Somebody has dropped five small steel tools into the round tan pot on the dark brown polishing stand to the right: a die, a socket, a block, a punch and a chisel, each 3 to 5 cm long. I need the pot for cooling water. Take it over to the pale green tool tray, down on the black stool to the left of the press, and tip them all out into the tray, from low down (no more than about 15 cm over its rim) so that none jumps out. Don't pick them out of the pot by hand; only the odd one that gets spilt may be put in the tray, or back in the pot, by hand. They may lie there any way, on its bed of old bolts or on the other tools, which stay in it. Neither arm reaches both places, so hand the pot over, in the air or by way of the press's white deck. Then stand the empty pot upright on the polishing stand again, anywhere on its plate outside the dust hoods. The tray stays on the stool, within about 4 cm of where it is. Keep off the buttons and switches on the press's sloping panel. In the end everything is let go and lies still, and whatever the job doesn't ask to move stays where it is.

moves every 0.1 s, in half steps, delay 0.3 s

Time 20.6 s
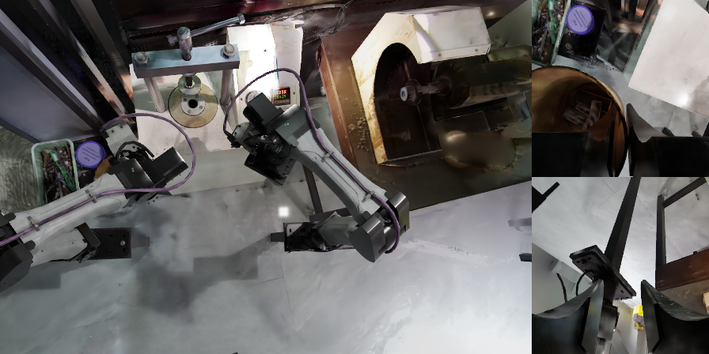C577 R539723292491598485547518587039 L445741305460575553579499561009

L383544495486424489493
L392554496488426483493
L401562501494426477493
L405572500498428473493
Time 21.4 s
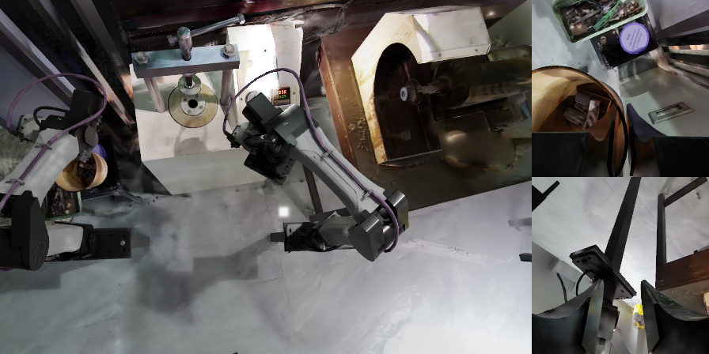C577 R539724292492598484547518587039 L405752312447584508508496600009

L424588504509426465493
L425586517517428466493
L425586522522428466493
L430594521526434464493
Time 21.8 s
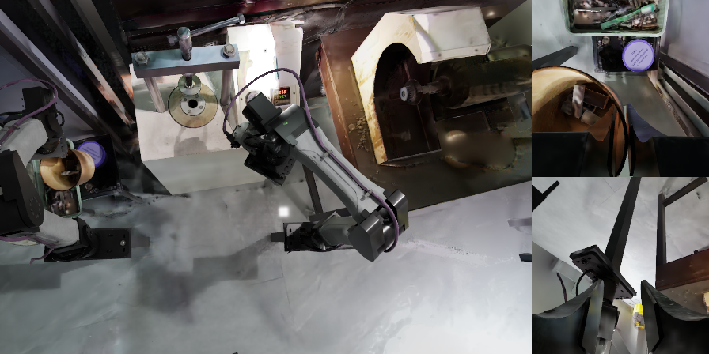C577 R539724292492598484547518587039 L388767312460591490469496595009

L435602518532438464493
L441610523541444464493
L442614530549448467493
L450610537555456470493
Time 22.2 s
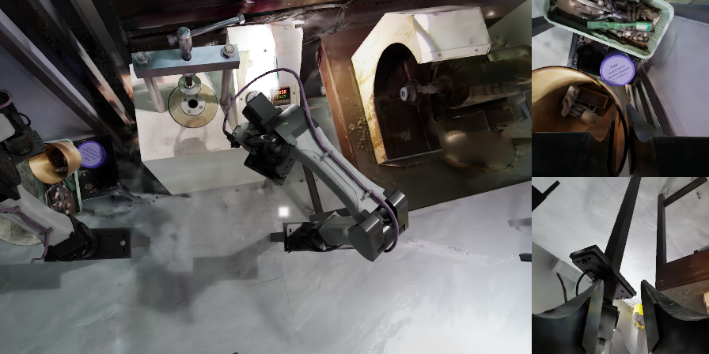C577 R539724292492598484547518587039 L372781315475596490438492578009

L453602546560462475493
L464586549559472479493
L471572550558476481493
L482554544552482484493
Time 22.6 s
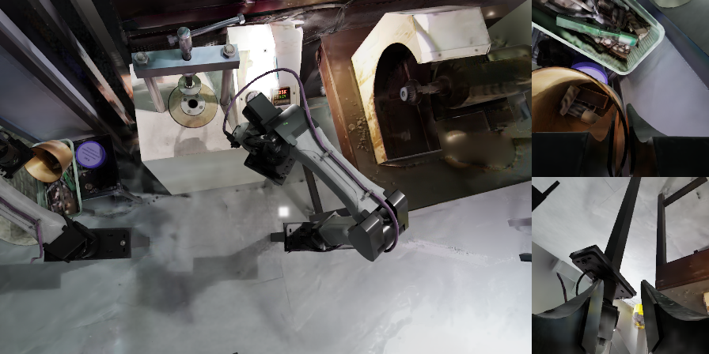C577 R539724292492598484547518587039 L359800316486599505420486559009

L488540541546484484493
L503518531534488485493
L513506524525492486493
L523496517518494484493
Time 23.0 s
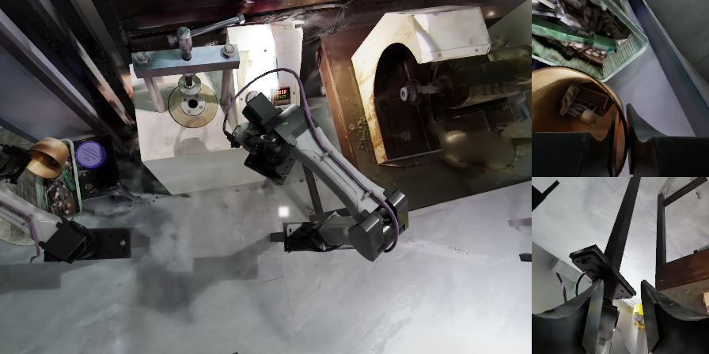C577 R539724292492598484547518587039 L353811320487597522416478549008

L526498511514494483493
L530502507512494481493
L530502504511494483493
L528504502510496484493
